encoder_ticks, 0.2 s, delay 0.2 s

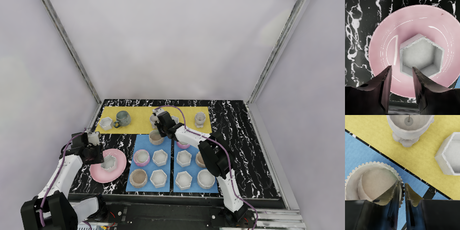R joints 41 122 90 -9 4 3, 433 49 81, 62 43 -66, 57 -82 1, 7. L joints 17 65 40 -36 4 7, 235 370 87, 49 7 -87, 15 -99 1, 30. Camera -121 -54 885, 65 4 -76, 4 -100 -2
2509,3441,3068,1949,2097,2086,7,2242,2789,2504,1637,2099,2132,30

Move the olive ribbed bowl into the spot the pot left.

2583,3613,3331,1863,2099,2093,0,2242,2789,2504,1637,2099,2132,31
